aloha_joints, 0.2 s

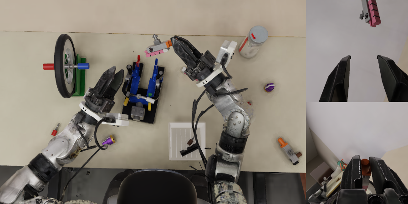R joints -44 -6 -19 -6 63 51 13, 379 -26 263, 64 71 29, 67 -34 -66, 12. L joints -16 62 -29 -23 22 0 29, 322 101 208, 81 -49 34, 16 -37 -92, 31. Camera 72 8 938, 25 1 -97, 5 -100 0
[-0.278, 1.082, -0.499, -0.402, 0.382, 0.008, 0.500, 0.38, -0.773, -0.106, -0.324, -0.098, 1.100, 0.886, 0.234, 0.14]

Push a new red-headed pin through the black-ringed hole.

[-0.111, 1.172, -0.419, -0.411, 0.229, -0.125, 0.557, 0.39, -0.695, -0.090, -0.227, -0.219, 0.963, 0.791, 0.273, 0.00]
